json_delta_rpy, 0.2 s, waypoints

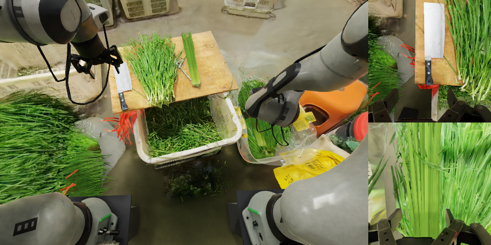R 455 -410 -147, 12 2 -99, 16 -99 0, 78. L 482 255 186, 0 0 -100, 26 -96 0, 84. Camera 59 0 699, 40 -4 -92, -4 -100 2

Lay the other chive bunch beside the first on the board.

{"right": {"position": {"x": 1.4, "y": -0.8, "z": -2.0}, "rotation": {"roll": 0.4, "pitch": -0.2, "yaw": -0.2}}, "left": {"position": {"x": -0.2, "y": 0.0, "z": 0.1}}}
